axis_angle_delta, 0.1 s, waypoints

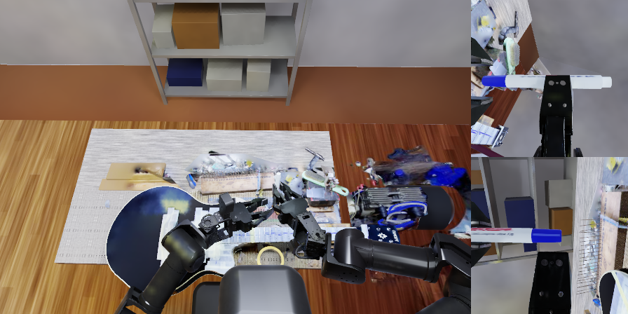R 446 -76 281, 87 39 -29, -37 92 12, 15. L 412 -49 201, 45 -88 -15, -84 -47 28, 33. Camera 70 33 1198, 47 3 -88, 3 -100 -2

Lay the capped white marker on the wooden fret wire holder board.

right position: -0.1 0.1 -0.1; rotation: -0.86 0.49 -0.16 0.8; gripper: 0.0
left position: 0.5 -1.1 0.1; rotation: 0.79 0.35 -0.51 0.9; gripper: 3.3
